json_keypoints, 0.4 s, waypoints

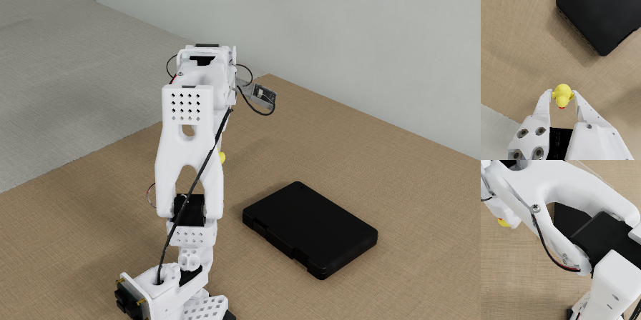R 166 155 62, 1 -1 -100, -79 -61 0, 30. Camera -273 -377 514, 56 61 -56, 73 -68 0
{"arm": {"points": [165.0, 156.0, 182.1, 185.8, 170.2, 62.2, 146.7, 139.8, 62.1]}}

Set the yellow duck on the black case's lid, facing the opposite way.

{"arm": {"points": [173.5, 117.2, 183.7, 191.4, 120.1, 63.7, 156.6, 112.3, 63.7]}}
